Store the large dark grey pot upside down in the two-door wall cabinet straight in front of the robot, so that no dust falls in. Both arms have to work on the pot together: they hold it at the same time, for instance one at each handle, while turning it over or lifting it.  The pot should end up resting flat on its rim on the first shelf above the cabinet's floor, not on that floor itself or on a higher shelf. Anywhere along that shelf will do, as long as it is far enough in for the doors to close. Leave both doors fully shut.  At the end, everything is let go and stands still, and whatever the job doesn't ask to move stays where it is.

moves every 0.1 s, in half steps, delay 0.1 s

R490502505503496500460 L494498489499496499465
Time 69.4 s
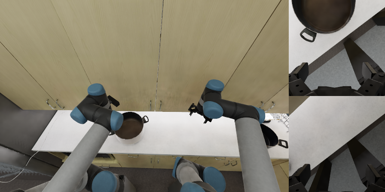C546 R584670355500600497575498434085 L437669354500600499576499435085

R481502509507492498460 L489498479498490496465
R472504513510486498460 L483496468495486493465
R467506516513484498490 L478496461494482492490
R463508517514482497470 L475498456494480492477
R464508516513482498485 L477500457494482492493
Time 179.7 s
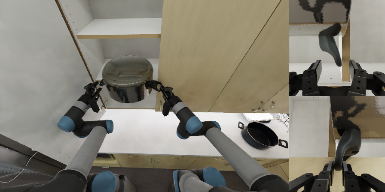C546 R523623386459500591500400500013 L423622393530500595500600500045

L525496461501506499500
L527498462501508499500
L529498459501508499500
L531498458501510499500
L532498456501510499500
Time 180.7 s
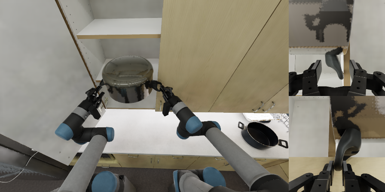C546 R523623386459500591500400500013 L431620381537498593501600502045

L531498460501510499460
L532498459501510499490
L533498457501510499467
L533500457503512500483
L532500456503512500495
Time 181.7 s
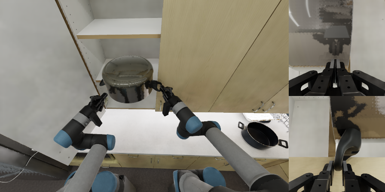C546 R523623386459500591500400500013 L439620370546496589502600504001

L538500461501514499499
L538500461501514499499
L538500461501514499499
L533500467501512499499
L534500469501512499499
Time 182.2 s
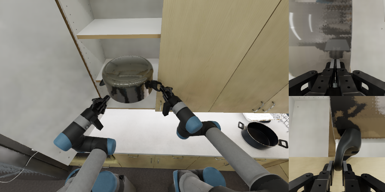C546 R523623386459500591500400500013 L444619365552495585503600504001

L537502469501512499499
L540502468500514500499
L541502470500514500499
L542502468500516500499
L542502468501516499499
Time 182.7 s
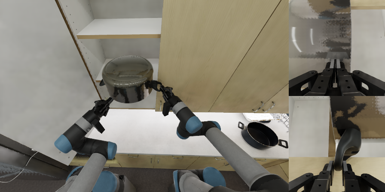C546 R523623386459500591500400500013 L450619361557494582503600504001

L542502468503516500499
L537502474503514500499
L539502476500512500499
L540502480500512500499
L543502480500514500499
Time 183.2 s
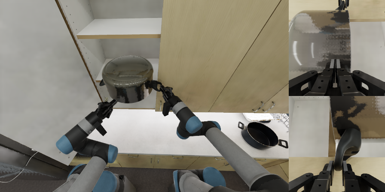C546 R523623386459500591500400500013 L456619357563494577504600505001

L546502480500514500499
L547502481500514500499
L547502481499514501499
L547502481499514501499
L540502483499512501499
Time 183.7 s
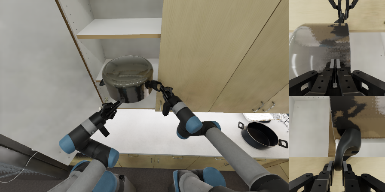C546 R523623386459500591500400500013 L462619354568494573504600505001

L541502488497510500499
L542500492497510500499
L545500495497508500499
L547500496497508500499
L549500496497508500499
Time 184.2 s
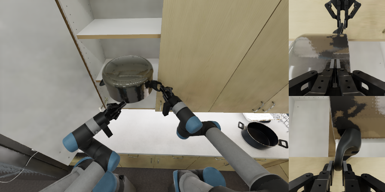C546 R523623386459500591500400500013 L469619353572495569503600503001

L549498496497508500499
L548498498497508500499
L546496506496502502499
L543494512496498502499
L539490519494494503499
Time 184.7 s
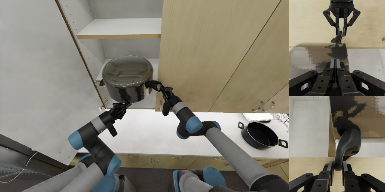C546 R523623386459500591500400500013 L476620353575497567503600501001

L535490521496492504499
L528490520497492503499
L523490516497494503499
L518490513
R497500500 L508488512497494500499
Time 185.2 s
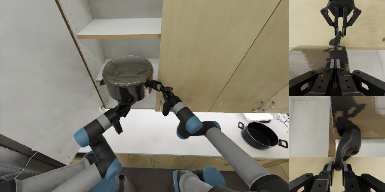C546 R523623386459501591500400501013 L481619356572500569501600499001

R493500499500498500490 L499486516497492500499
R487500499 L490480520496486502499
R482500499501496499490 L484476523496484502499
R477498498 L476474527496482504499
R474498498 L470472527496482504499
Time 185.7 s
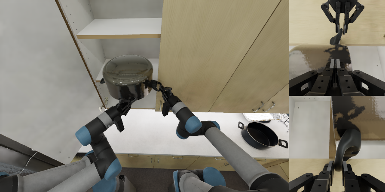C546 R522624386459501591500400501013 L481617359569503573499600497001

R473498500 L466474528496482504499
R473498500 L465474530494484503499
R479498500 L471478523496486502499
R477498501 L470480524496486502499
R476498502 L469482525496486502499
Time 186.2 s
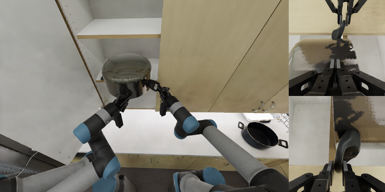C546 R519624386458501591499400500013 L477614363562506578497600494001

R473498503 L464484527496486504499
R470500503 L462484530496484504499
R473500503 L467486527496486504499
R472500507 L469488528496486504499
R472500510 L470490530496486504499
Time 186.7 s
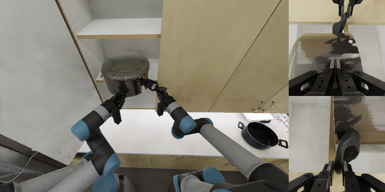C546 R515623386458500591499400500014 L472612367556510582495600492001

R472500513 L470492532494486503499
R474500514 L473492532494486503499
R475500512 L474492531496486502499
R477500514 L476492529497488503499
R479500511 L480494525497490503499
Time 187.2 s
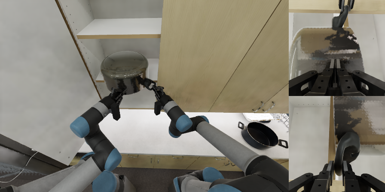C546 R511623388458500591499400500014 L468612371550513586494599489001

R484500512 L484494523497490503499
R488500513 L488496522497492503499
R492500515 L491496522497492503499
R495500514 L494496522499494501499
R495500514 L495496520499494501499
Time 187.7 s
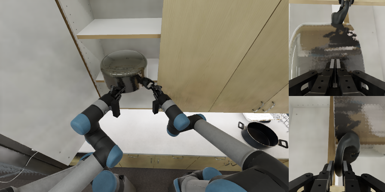C546 R509623390458500591499400500014 L466611375545515588493599487001

R496500513 L497498519
R496500513 L495498517499496501499
R496500510 L496498516
R496500510 L498496514499496501499
R498500509 L498496511
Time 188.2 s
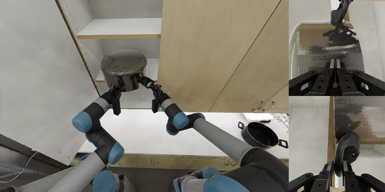C546 R508623392458500591499400500014 L465611378543516589492599486001

R498500509 L498496511
R499500507 L499498510499496501499
R499500507 L499498510
R499500507 L498498509
R499500507 L498498509
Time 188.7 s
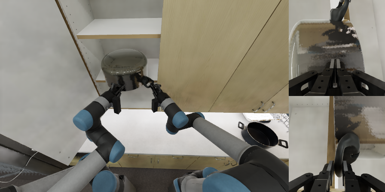C546 R508623393458500591499400500014 L465611379542517589491598485001

R499500507 L498498509499498499499
R499500507 L499498510
R499500507 L499498510499496499499
R499500507 L499498510
R499500507 L498496509
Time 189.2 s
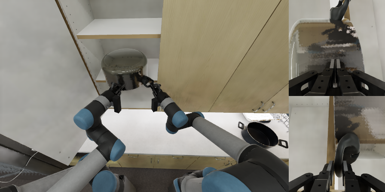C546 R508623394458500591499400500014 L464611381540518590492598484001

R499500507 L499496507
R500500506 L500498506
R499500504 L500498503
hold
hold
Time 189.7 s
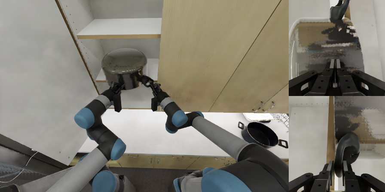C546 R508623394458500591499400500014 L464611382540518590492598484001

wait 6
R501500499500500500532
R501500499500500500532
R501500499499500501532
R501500499499500501532
R500500500499500501521
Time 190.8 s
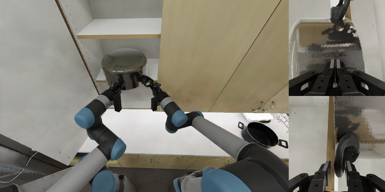C546 R508623394458500591499400500032 L464611382539518590492598484001

R500500500500500500506
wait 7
R505502491 L499500513497498503499
R509502481 L501500525497494503499
R514502472 L502500537496492504499
R517500467 L502502545496490504499
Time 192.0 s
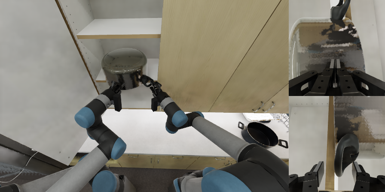C546 R508623394458500591499400500045 L464611383539519590492598483001

R518500462 L501502550496490504499
R519500461 L499502551496490504499
R519502461 L499502551496490504499
R518502465 L499502548496490504499
R526502469497502500500 L499502548496490504499
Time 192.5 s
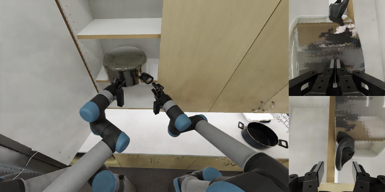C546 R510623388458500591499400500045 L465611389534521592490598481001

R533502476497506500500 L501502550496490504499
R539502478499508501500 L499502551496490504499
R544502481500510500500 L501504552496490504499
R546502482500512500500 L501504552496490504499
R547502484500512500500 L501504552496490504499
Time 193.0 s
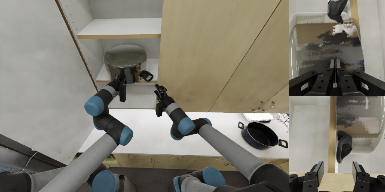C546 R515623384460500592499400500045 L465611396529523593489597479001

R545502487500512500500 L499504548496490504499
R546502485499510501500 L499504537497492503499
R546502485499512501500 L498504528497494503499
R547502484497512500500 L498502520
R547502484497512500500 L498502514
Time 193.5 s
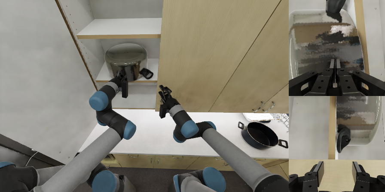C546 R522623382465500594500400500045 L465611402525525594488597477001

R547504484499512499500 L498502511
R546504485500512500500 L499502510
R545504487500510500500 L500504508
R534502490500508500500 L499504507
R531502490500508500500 L500504506
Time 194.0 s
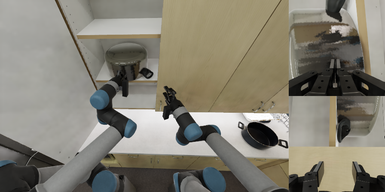C546 R528623380471500596499400500045 L465611404524526594488597477001

R528502490499506501500 L500502506
R528502490499506501500 L500502506
R527504492499506501500 L500502506
R525504493499506501500 L500502503
R522504493500506500500 L500502503
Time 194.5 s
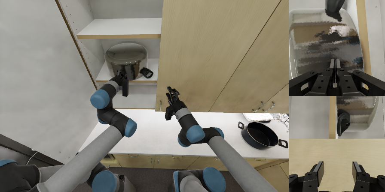C546 R533623378474500597500400500045 L465611404524526594488596476001

R522504493
R520502493499506499500
R518502495
R515502495
R515502495
